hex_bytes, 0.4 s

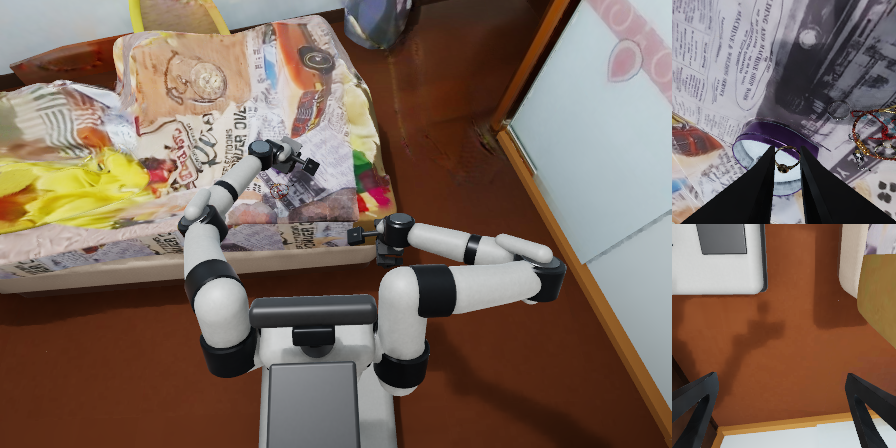R 142 1053 454, 0 100 -4, -1 4 100, 89. L -137 1083 769, 12 95 30, -47 32 -82, 18. Camera 1171, 0 89 46, 100 0 0

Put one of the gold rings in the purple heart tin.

80080080080080080001068378987E93B6D4523D69
